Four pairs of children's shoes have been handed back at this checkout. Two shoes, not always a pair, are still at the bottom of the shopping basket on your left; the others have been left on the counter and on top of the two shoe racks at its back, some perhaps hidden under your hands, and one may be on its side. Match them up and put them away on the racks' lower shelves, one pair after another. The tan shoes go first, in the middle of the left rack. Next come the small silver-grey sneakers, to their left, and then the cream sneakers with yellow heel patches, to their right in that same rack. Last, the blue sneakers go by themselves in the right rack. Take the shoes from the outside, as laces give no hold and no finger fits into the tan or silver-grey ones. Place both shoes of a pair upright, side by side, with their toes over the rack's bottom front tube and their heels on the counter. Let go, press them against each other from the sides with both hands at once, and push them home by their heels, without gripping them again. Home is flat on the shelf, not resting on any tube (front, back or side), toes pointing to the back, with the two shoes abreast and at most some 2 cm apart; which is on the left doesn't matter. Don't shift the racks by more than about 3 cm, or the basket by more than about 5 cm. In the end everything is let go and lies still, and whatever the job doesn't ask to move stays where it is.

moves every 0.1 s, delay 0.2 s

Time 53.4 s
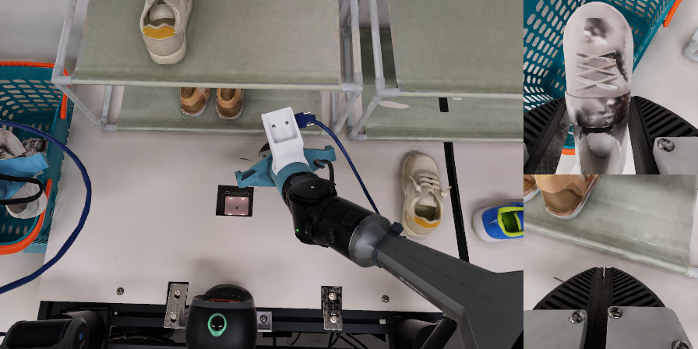C573 R507657315480574564595500530000 L405635293472587541589507545047

L537512510493511501490
L538514511494511501490
L538514512495510501490
L537514513497510500490
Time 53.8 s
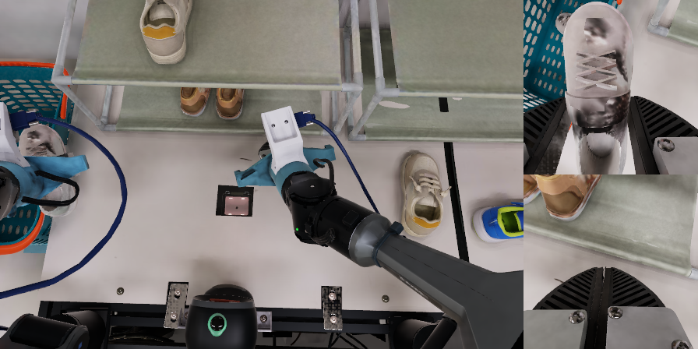C573 R506657315479574564595500531000 L418637295479590538594509532047

L537514513498510500490
L538515514500510499490
L541515516502511498490
L542514517504511497490
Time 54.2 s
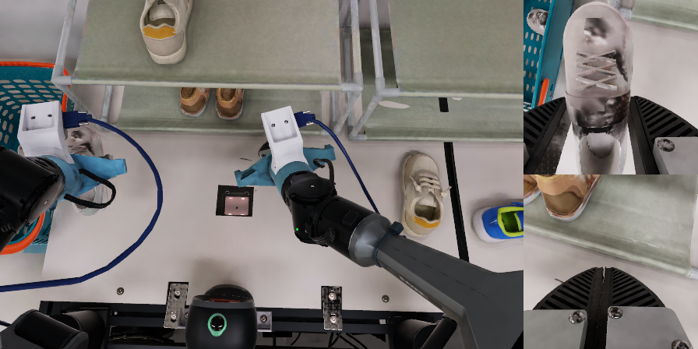C573 R506656315479574564595500531000 L430642297483592535598510520047

L543515517505511496490
L541515516506511494490
L540516515507511493490
L534518517506510494490
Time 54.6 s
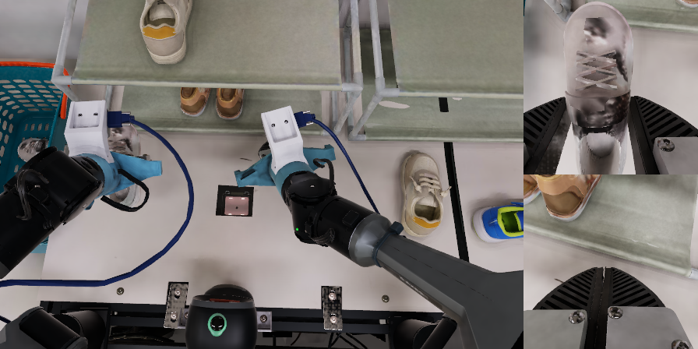C573 R506656315479574564595500531000 L443646300492591540600506508047

L529520520505509495490
L519523523504506497490
L512525524503504498490
L506526521502502499490
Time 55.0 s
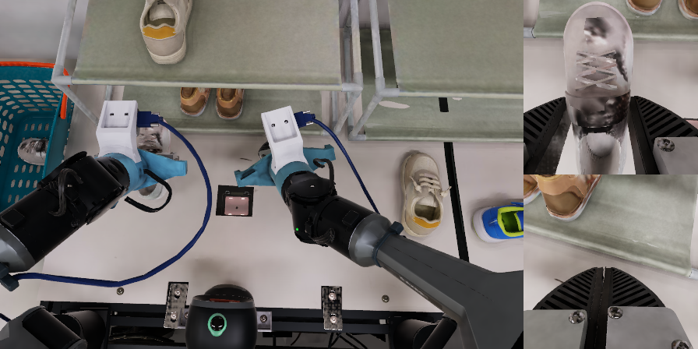C573 R506656315479574564595500531000 L453651305502589545600498498047

L502525518
L501517511
L501510506
L501506503500501500516
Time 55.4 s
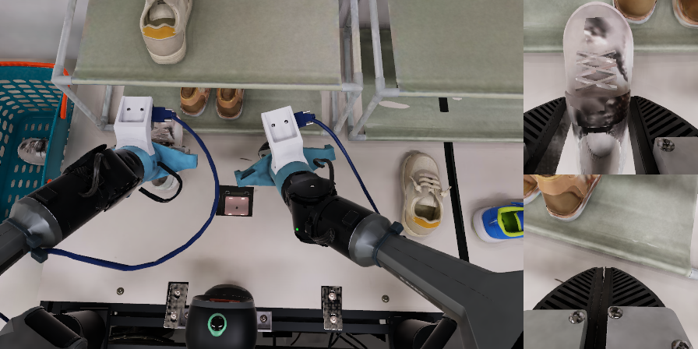C573 R506656315479574564595500531000 L456658311504589546600497496047

L501505503500501500516
L500505502500501500514
L500505501
L499504500
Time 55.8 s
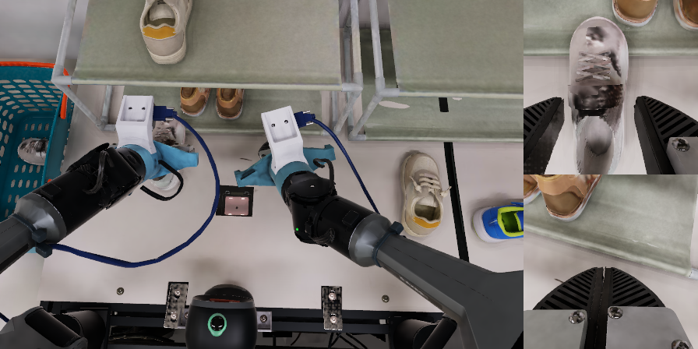C573 R506656315479574564595500531000 L456659312505588547600497496060

L499504499
L499503498
L499502499
hold
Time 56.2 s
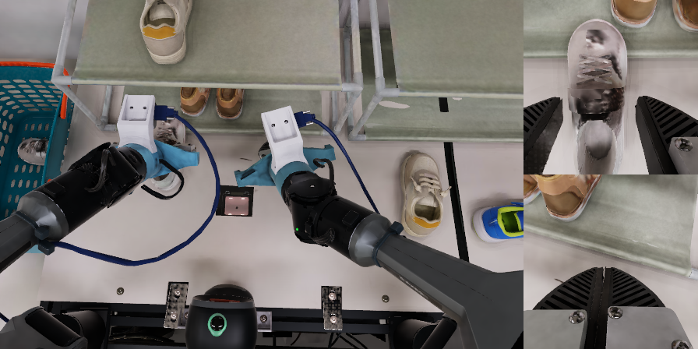C573 R506656315479574564595500531000 L456659313505588547600497495062

L500488495
L500475491
L496465487500498499500
L495459487501497498500
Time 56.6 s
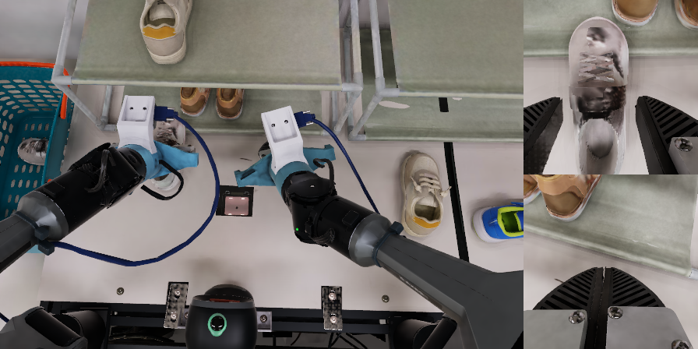C573 R506656315479574564595500531000 L455659312504588546600498495062

L489460487501494497534
L483463488500492496534
L474469489499488495521
L468473491499484495505
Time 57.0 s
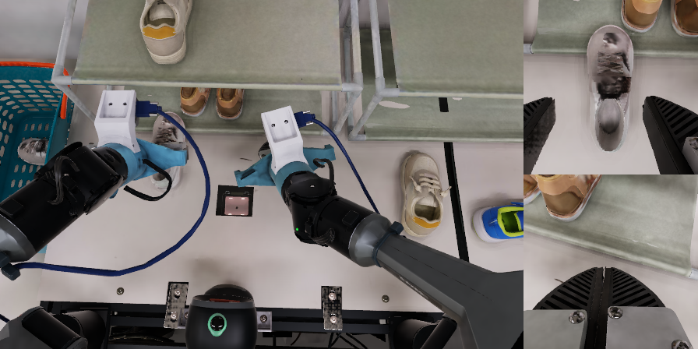C573 R506656315479574564595500531000 L452648308504588547600496499083

L464478492498482495500
L462481493498480495500
L461485493497479496500
L461487493497478496500
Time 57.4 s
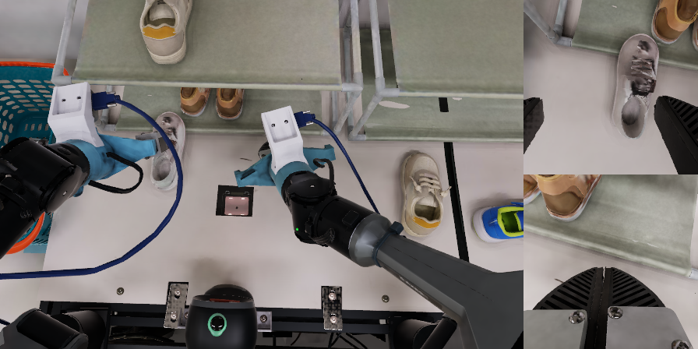C573 R506656315479574564595500531000 L442640306499589546598492517095

L461489493496477496500
L461490494496476496500
L462492494496476496500
L463496495495476496500
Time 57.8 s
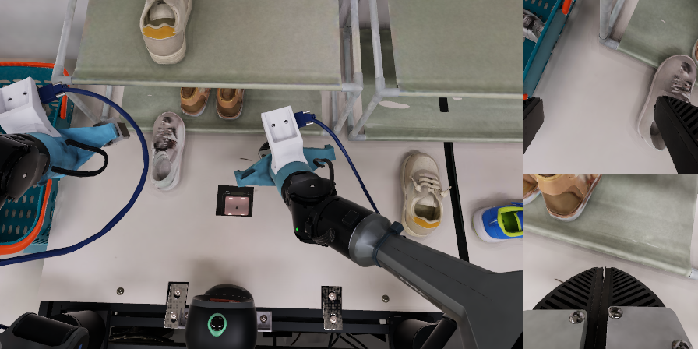C573 R506656315479574564595500531000 L428638305491590542591491540095

L464500496494476496500
L464503497494475496500
L465505499495476496500
L465507501495476496500
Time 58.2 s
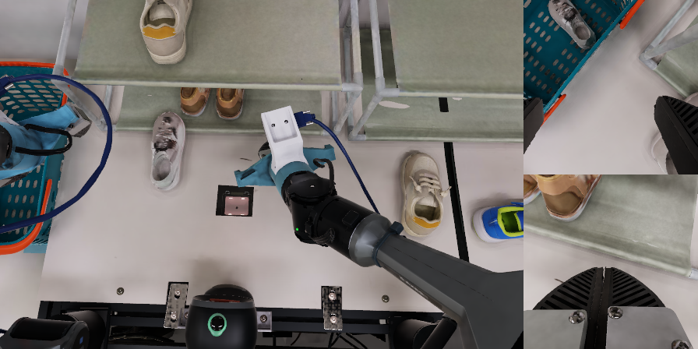C573 R506656315479574564595500531000 L415637305483593534577491563095

L466510504495477496500
L467513506495477496500
L470517509495479496500
L472519511495480496500
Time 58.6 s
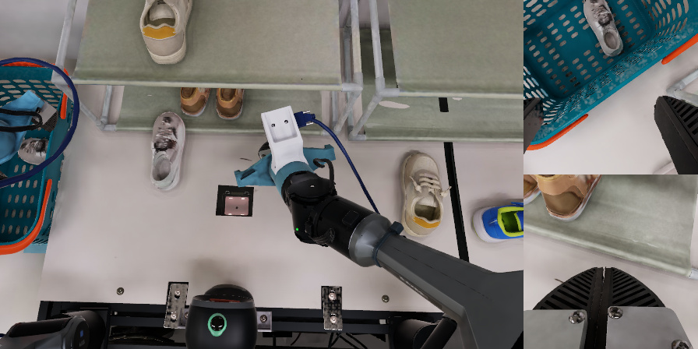C573 R506656315479574564595500531000 L402641307478595523558493582095

L475522514496483496500
L477524516497485496500
L481526519499487496500
L484527522500489496500
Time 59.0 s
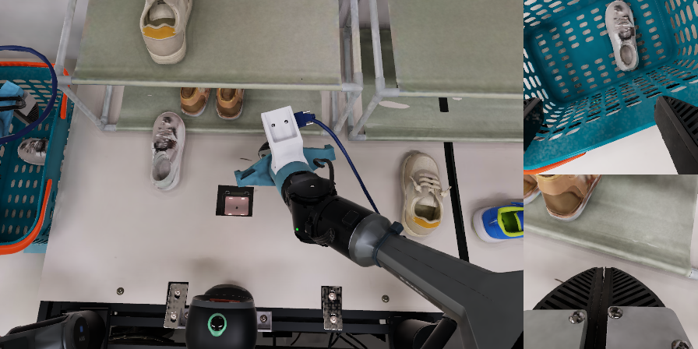C573 R506656315479574564595500531000 L392649311477597512539498592095

L488528524501491497500
L490529525501492497500
L493528524502493497500
L495524521502494497500
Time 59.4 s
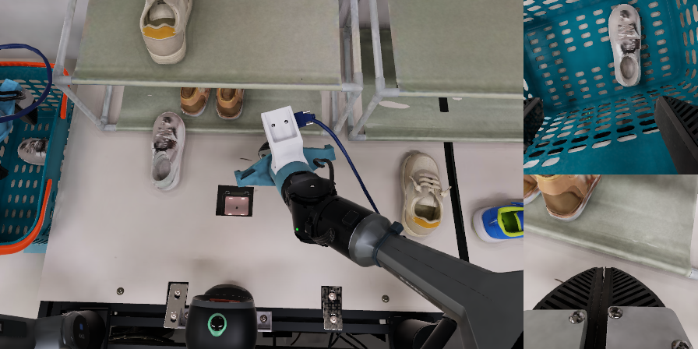C573 R506656315479574564595500531000 L386660317480598506529500596095

L497519518502496498500
L499510513502497499500
L500507512502497499500
L500506511502497499500
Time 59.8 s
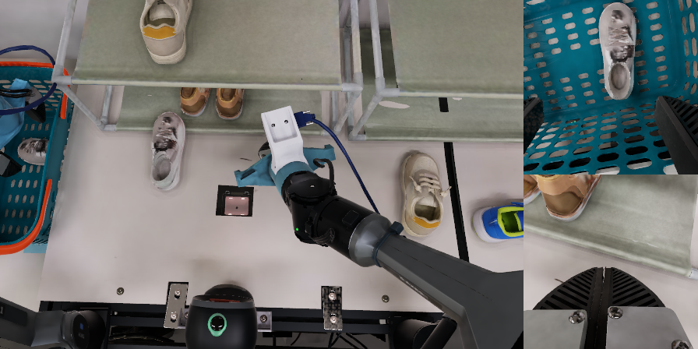C573 R506656315479574564595500531000 L384669322482598505525500597095

L500506511502498499500
L501506510502498499500
L501505510502498499500
L501504510502498499500
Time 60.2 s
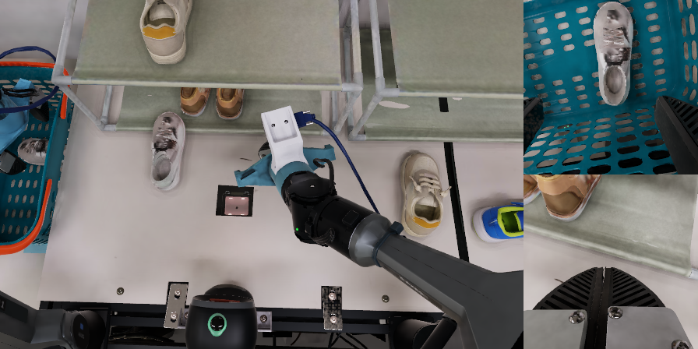C573 R506656315479574564595500531000 L384673324482598505524500597095

L502504509502498499500
L502503509502498499500
L502500508502498499500
L501498507
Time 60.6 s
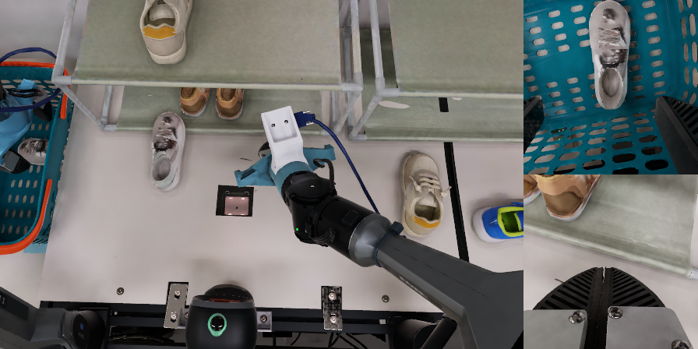C573 R506656315479574564595500531000 L384675325482598505523500597095

L502497506
L502497505
L502497505
L502497504
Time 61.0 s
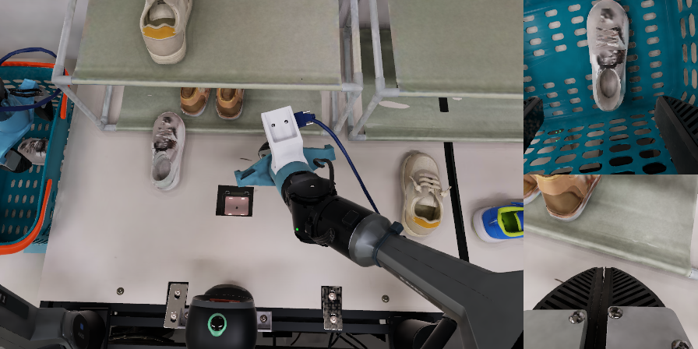C573 R506656315479574564595500531000 L384676326483598505523499597095

L501497503
L501498502
L500498501
hold
hold
